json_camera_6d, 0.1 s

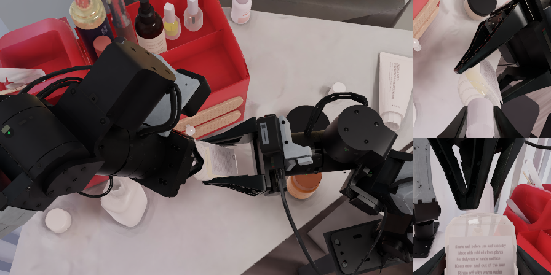R 6 33 629, -99 9 -10, -11 -97 22, 49. L -23 27 586, 51 13 85, 78 33 -53, 20. Camera 829, 0 -35 -94
{"right": {"position": [0.006, 0.033, 0.629], "rotation": [0.078, -0.232, -0.970, -0.110, -0.969, 0.223], "gripper": 0.049}, "left": {"position": [-0.023, 0.027, 0.586], "rotation": [0.347, -0.936, -0.067, 0.784, 0.328, -0.526], "gripper": 0.020}}

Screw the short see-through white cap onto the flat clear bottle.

{"right": {"position": [0.006, 0.033, 0.628], "rotation": [0.080, -0.233, -0.969, -0.110, -0.968, 0.224], "gripper": 0.006}, "left": {"position": [-0.019, 0.028, 0.593], "rotation": [0.584, -0.778, -0.231, 0.633, 0.615, -0.469], "gripper": 0.000}}
